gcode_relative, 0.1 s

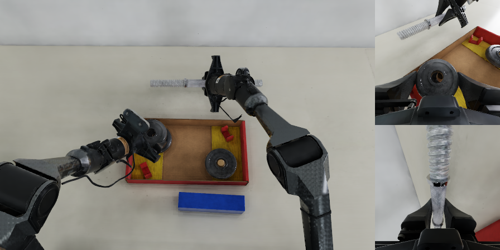R 550 -61 60, 53 32 -78, -83 -2 -56, 24. L 374 105 56, 57 -47 -68, -66 -75 -3, 94. Camera 11 0 909, 42 0 -91, 2 -100 1

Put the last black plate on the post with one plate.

T1 G91 G1 X0.0 Y0.0 Z0.0 A0.0 B0.0 C0.0 S0.0
T2 G91 G1 X-0.1 Y-0.4 Z-0.3 A0.0 B0.0 C0.0 S52.1
